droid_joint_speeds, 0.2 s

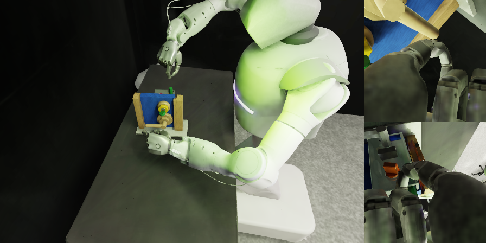R joints 126 -48 -47 91 -85 4 34, 457 -159 230, -9 20 -98, -76 -65 -6, 0, tips -43 -88 190, -42 -92 190, -29 -73 101, -9 -76 96, 11 -84 87. L joints 51 -37 11 73 -67 -39 5, 553 75 83, 46 -78 -41, 88 47 9, 0, tips -37 93 187, -39 98 187, -23 80 98, -2 81 92, 15 86 84. Camera 364 727 826, 4 -70 -72, -100 -5 0

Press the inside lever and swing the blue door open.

[-0.18, 0.01, 0.00, -0.17, 0.27, 0.09, -0.05, 1.00, 0.000, 0.000, 0.000, 0.000, 0.000, 0.000, 0.000, 0.000, 0.000, 0.000, 0.000, 0.000, 0.000, 0.000, 0.000, -0.13, 0.06, 0.10, 0.02, 0.13, -0.21, -0.04, 1.00, 0.000, 0.000, 0.000, 0.000, 0.000, 0.000, 0.000, 0.000, 0.000, 0.000, 0.000, 0.000, 0.000, 0.000, 0.000]
